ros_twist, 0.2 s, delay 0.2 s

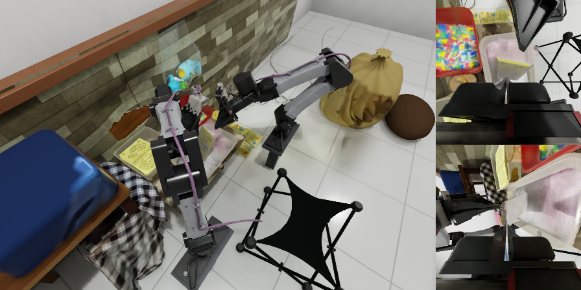R 205 -65 414, 51 75 -42, -13 -42 -90, 2. L 248 9 411, -17 -67 -72, -99 15 9, 0. Camera -129 400 1032, 35 -50 -79, -82 -57 -1

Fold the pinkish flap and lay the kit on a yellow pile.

right_twist: {linear: {x: 0.000, y: 0.000, z: 0.000}, angular: {x: 0.00, y: 0.00, z: 0.00}}
right_gripper: {position: 0.000}
left_twist: {linear: {x: -0.003, y: -0.028, z: 0.010}, angular: {x: -0.11, y: 0.00, z: -0.08}}
left_gripper: {position: 0.000}
